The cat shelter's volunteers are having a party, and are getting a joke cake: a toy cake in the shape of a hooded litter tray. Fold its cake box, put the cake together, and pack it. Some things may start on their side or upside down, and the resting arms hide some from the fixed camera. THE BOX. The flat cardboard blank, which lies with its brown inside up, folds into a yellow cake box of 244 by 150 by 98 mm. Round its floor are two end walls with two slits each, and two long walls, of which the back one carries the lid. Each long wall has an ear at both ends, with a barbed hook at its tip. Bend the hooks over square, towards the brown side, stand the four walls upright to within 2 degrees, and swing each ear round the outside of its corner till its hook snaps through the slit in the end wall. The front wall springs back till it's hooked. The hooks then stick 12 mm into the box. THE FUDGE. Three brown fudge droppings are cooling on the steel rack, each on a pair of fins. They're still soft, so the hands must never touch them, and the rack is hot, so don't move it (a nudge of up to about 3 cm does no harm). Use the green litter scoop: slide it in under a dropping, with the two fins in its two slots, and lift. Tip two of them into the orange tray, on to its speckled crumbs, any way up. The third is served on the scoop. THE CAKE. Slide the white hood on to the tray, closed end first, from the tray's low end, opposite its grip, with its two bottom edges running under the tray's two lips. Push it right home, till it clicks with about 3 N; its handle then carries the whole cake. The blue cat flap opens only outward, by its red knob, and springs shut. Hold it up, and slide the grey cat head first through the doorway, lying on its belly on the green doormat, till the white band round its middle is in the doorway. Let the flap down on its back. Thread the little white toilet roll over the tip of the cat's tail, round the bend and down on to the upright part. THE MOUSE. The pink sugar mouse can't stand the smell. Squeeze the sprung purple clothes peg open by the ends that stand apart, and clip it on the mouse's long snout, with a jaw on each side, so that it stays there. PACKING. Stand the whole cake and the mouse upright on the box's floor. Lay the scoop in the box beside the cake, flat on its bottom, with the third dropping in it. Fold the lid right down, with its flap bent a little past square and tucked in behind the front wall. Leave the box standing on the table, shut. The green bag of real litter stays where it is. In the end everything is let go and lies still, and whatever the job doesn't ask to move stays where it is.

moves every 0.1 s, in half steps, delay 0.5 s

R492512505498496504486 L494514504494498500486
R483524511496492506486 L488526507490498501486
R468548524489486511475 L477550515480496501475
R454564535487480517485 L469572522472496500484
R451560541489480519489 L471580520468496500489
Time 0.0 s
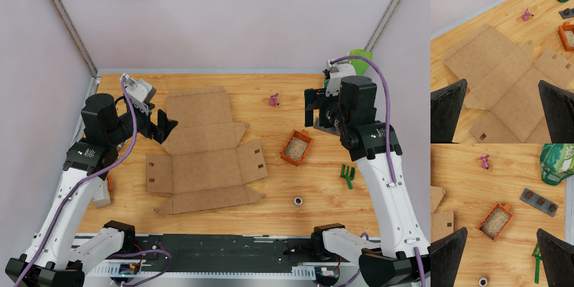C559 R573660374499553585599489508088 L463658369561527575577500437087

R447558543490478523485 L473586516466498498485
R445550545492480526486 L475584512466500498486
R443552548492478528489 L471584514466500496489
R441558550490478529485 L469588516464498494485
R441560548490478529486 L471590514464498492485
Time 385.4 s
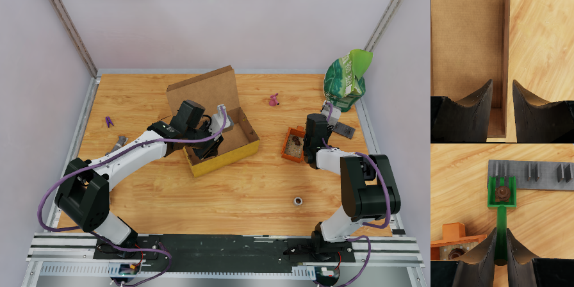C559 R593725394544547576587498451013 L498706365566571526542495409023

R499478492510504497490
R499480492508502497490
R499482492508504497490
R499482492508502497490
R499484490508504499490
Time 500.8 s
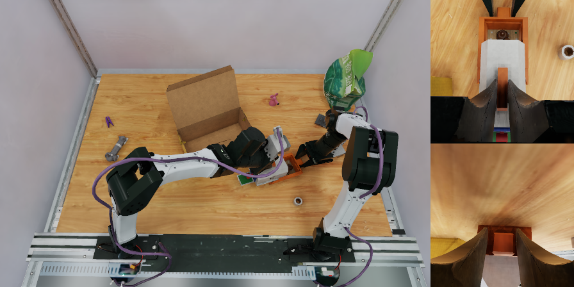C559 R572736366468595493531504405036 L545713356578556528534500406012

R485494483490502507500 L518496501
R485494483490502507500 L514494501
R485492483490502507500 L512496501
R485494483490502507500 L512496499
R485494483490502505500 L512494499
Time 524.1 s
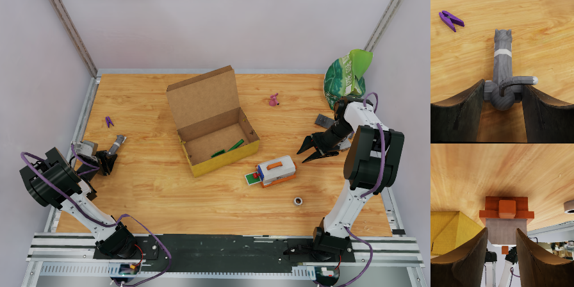C559 R572720367461591487537502407036 L400729377535518592593498465042

R488468475508460499500 L587428488510530495490
R487470477510462501500 L593434480509532493490
R487468481512460499500 L602438475507536490490
R491474485510470499500 L578452475505528492490
R491474485510468499500 L578456473505530492490
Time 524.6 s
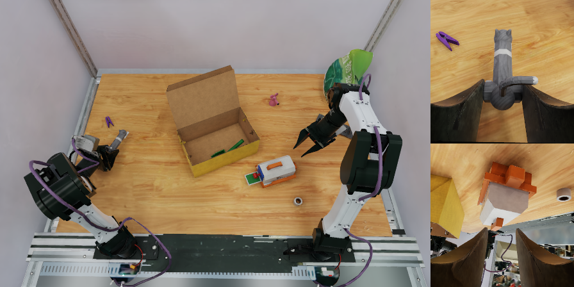C559 R567710366464592486559511420036 L405722378540517590591501459042

R491476483510468499500 L582458469503530490490
R489474483510464499500 L596452466503536490490
R491478487508470501500 L578458469505530492490
R491478487510470501500 L578460469503530492490
R491478487510468501500 L582464469503530492490
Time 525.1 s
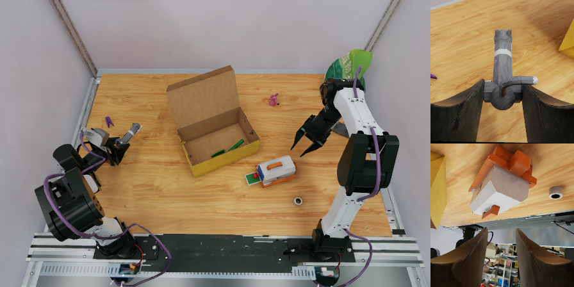C559 R564706364467593484575516435036 L418711378553513584584503446043

R487478485512464499500 L598460468503536492490
R491480487510470499500 L576462473504530494490
R491480487510470499500 L572464477504528496490
R493480488510468501500 L575464481502530496490
R491480487512464501500 L593456482504536496490
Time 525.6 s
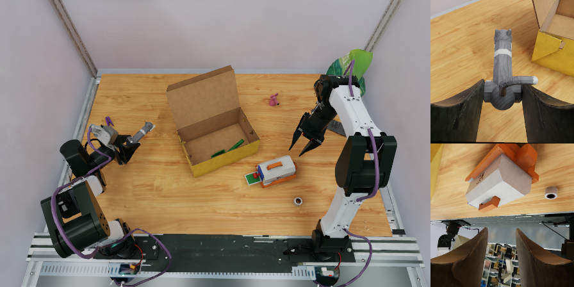C559 R562703362469594483584519449036 L431705375565511575575501434042

R485480487512460501500 L599448492508536499490
R487480485512460501500 L592446502512530499490
R487480487514460501500 L590448510512526501490
R489480487514460501500 L589454514510524501490
R489480487514458501500 L587458520508520501490
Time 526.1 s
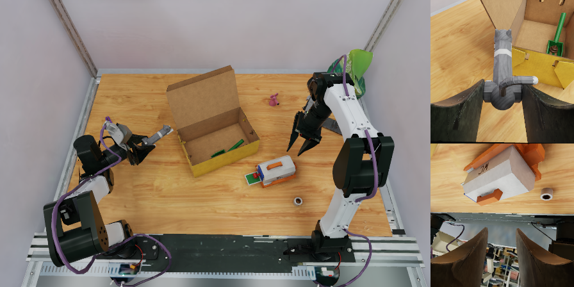C559 R560701361471594483591521464036 L445702372577510563564499423042

R489480487514458501500 L583460521506518500490
R487482487514456501500 L583474519500516502490
R487484487516454501500 L585484518494516502490
R489486489514460501500 L565490514494512502490
R489486489516456501500 L552500509494508502490
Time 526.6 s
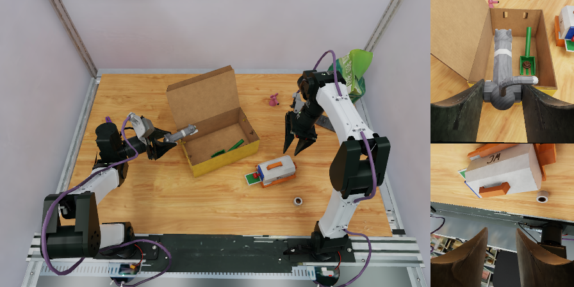C559 R556699360474595482596524486036 L464697372588509546546503411042

R487484489516452501500 L538504508494506502490
R483486489518446503500 L526496508
R481486489518442503500 L518486505
R481488489520442503500 L508476505504504496490
R483490491520442503500 L506470504508504495490
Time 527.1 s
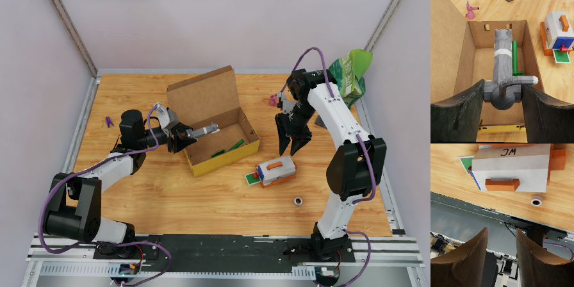C559 R552698358477596482596525513036 L481697375593515535535499406042

R482492493520442503500 L506470504508504495490
R482496495520442503500 L506470502508504495490
R480502497520440503500 L506470502508504495490
R480506497520440503500 L506470502508504495490
R480510497520440505500 L506470502508504495490
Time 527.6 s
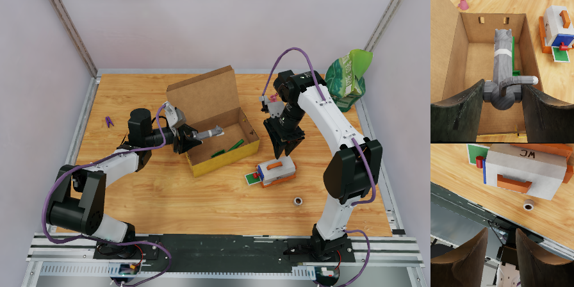C559 R548697355481597483588525541036 L484700376592518534535495406042

R480514497518440505500 L506470502508504495490
R480516499518440505500 L506472502508504495490
R478518501520440505500 L504476500508504495490
R476522500520440505500 L504480498506504496490
R476522500520440505500 L504484496506504496490
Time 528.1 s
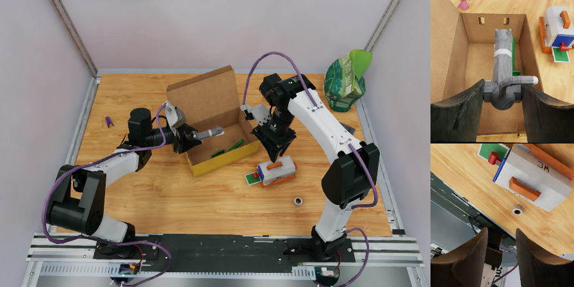C559 R543696353484598485566522572036 L484700376592518534535495406043

R476524502520442505500 L504484496506504496490
R476528502520442505500 L504484496506504496490
R474532504520442505500 L504486496506504496490
R472534504520440505500 L504484496506504496490
R472540506520440505500 L504486496506504496490
